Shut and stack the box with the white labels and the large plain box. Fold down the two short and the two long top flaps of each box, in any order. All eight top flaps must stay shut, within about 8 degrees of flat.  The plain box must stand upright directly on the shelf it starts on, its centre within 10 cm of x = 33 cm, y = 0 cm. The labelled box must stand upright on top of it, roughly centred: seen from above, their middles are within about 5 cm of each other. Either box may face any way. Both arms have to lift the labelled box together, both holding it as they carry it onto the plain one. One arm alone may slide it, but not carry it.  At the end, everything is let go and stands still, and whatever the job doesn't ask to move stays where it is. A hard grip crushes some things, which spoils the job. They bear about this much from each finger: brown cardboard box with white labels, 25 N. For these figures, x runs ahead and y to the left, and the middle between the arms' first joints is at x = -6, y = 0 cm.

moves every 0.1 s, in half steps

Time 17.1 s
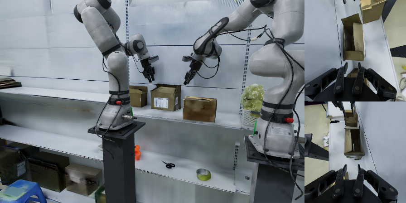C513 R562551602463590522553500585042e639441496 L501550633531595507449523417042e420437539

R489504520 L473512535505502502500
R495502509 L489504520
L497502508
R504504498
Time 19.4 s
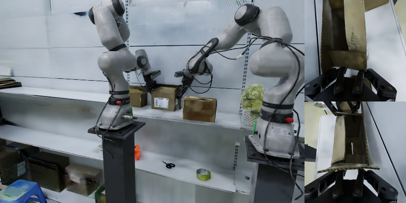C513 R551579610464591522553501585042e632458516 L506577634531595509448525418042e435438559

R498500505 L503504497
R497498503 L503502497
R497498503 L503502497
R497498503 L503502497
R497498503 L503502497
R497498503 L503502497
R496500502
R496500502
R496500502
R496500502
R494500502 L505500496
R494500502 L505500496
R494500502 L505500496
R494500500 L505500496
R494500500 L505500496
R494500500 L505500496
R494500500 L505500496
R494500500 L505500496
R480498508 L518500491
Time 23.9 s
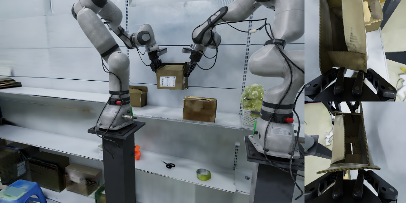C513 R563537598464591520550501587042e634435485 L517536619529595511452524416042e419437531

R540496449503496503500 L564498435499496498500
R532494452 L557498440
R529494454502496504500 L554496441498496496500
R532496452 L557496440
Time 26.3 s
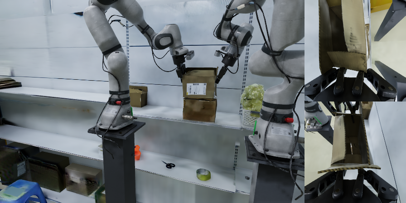C513 R603543558463591517539499592042e610432440 L554543574527595514462523411042e436430529

R485512500 L516508496
R483504501 L514500497
R481500501 L512496497
R481498501 L512496497
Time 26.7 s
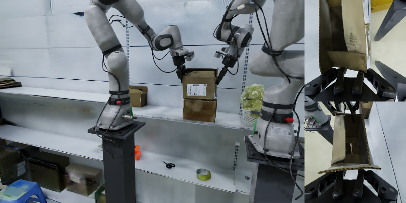C513 R603544558463591517539499592042e610432441 L554544574527595514462524411042e436430529

R483498501 L511496495
R483498501 L511496495
R483498501 L511496495
R483498501 L511496495
R483498501 L511496495
R483498501 L511496495
R483498501 L511496495
R483498501 L511496495
R483498501 L511496495
R506490493500488504491 L487488505496490500515
R529480486500476504491 L465480514491478499515
R531458481498482505482 L471458523482484494525
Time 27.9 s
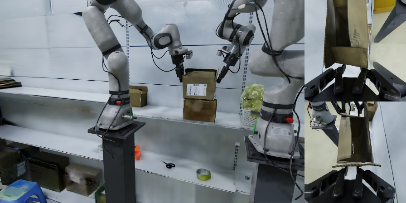C513 R604542557460591514531499595033e611432441 L552542575526596513469521407056e434431528

R519444479499494503488 L488444524478496489514
R493432477501498502480 L510440520474502485524
R489432474501500502489 L516440517476504484516
R479454487500500506486 L534456508476504479516
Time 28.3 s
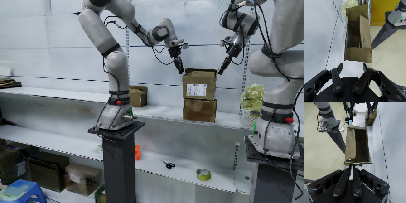C513 R605528554458590513528499596009e609434432 L552530579536593498472509404076e425434533

R468472500500500511500 L545472499478502479509
R454492508502500510495 L551488488484502483490
R454498510501500508500 L544492486490502487487
R459508510 L531492485493500494469
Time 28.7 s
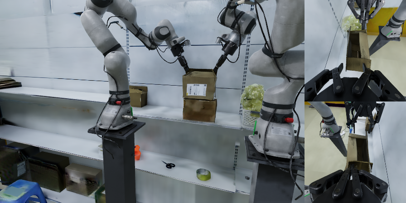C513 R596524555452587514528500596004e610434432 L562526577547587486471500404072e427434540

R460512512 L522496485497500499478
R470520510496502502496 L523506486496500502460
R477524507493502503514 L526512489494500500470
R487522505493502503500 L524516496494500500480
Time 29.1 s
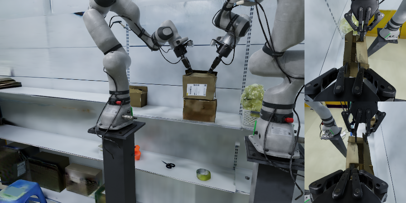C513 R589528557451587511528503596009e611432436 L566528573547587483471497404035e431433541

R493514505 L515510500496500502491
R498514501498500501490 L507508501498500501494
R499518498498500501486 L503510503497500499494
R500520500498502501490 L503514503499500498494
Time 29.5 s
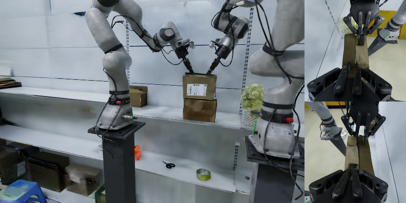C513 R588529558451587510528505596004e613432438 L568530573546587482471495404024e434433542

R500520500 L505514502
R499518498 L505512502
R501518497 L503512503
R502514499 L502510504
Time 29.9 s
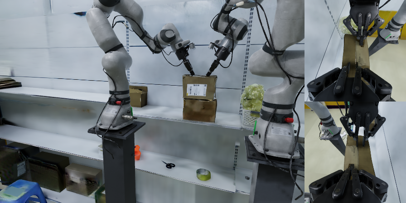C513 R588532558451587510529505596004e613431440 L569532573547586482471496404024e435432543

R503514497 L499510503
R503512497 L499508503
R503512497 L499508503
R503512497 L499508503
R503512497 L499508503
R503512497 L499508503
R503512497 L499508503
R507492495500500500514 L495488504499500503506
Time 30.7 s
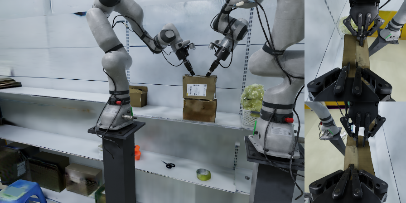C513 R588532558451586510529505596006e613431439 L569531573547586482471496404025e435433543

R510470494500500500506 L491466504499500503506
R521450493500500500520 L480444504501500502517
R530440494502500499512 L472434505502500499513
R535454496502500499532 L465452504504500498522
